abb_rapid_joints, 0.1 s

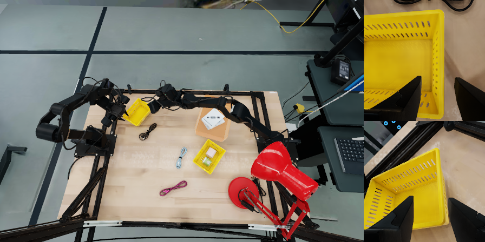R joints -22 151 123 -1 -9 31, 240 204 81, 18 85 -49, 73 -45 -52, 29. L joints 79 71 37 -57 26 112, 151 348 81, -10 -43 -90, -84 52 -16, 29. Camera -262 14 928, 42 1 -91, 2 -100 0
T_ROB_R: MoveAbsJ [-21.9,151.5,122.9,-0.9,-9.1,31.3], vmax, fine, tool0;
T_ROB_R: g_MoveTo 28.8;
T_ROB_L: MoveAbsJ [79.2,71.0,37.3,-56.7,26.5,112.4], vmax, fine, tool0;
T_ROB_L: g_MoveTo 29.4;

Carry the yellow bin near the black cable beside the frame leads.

T_ROB_R: MoveAbsJ [-22.0,152.5,123.5,-0.2,-9.4,31.6], vmax, fine, tool0;
T_ROB_R: g_MoveTo 29.5;
T_ROB_L: MoveAbsJ [78.9,71.7,36.4,-55.2,26.5,112.1], vmax, fine, tool0;
T_ROB_L: g_MoveTo 30.1;
